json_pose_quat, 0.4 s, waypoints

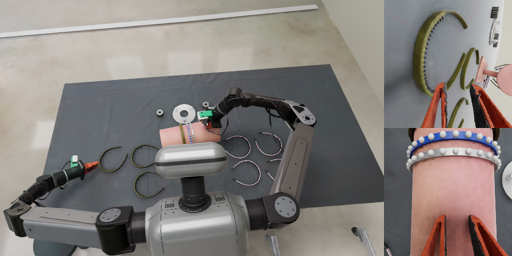R 453 -98 213, -3 49 -87, 99 11 2, 21. L 369 483 62, 47 -73 -49, 27 -42 87, 22. Camera -95 10 1200, 48 -3 -88, -10 -99 -2
{"right": {"position": [0.453, -0.098, 0.213], "rotation": [0.180, -0.643, -0.723, -0.176], "gripper": 0.021}, "left": {"position": [0.369, 0.483, 0.062], "rotation": [0.482, 0.830, 0.243, 0.141], "gripper": 0.022}}

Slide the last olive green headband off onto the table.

{"right": {"position": [0.452, -0.100, 0.205], "rotation": [0.182, -0.645, -0.723, -0.167], "gripper": 0.022}, "left": {"position": [0.390, 0.364, 0.145], "rotation": [0.329, 0.920, 0.189, 0.100]}}
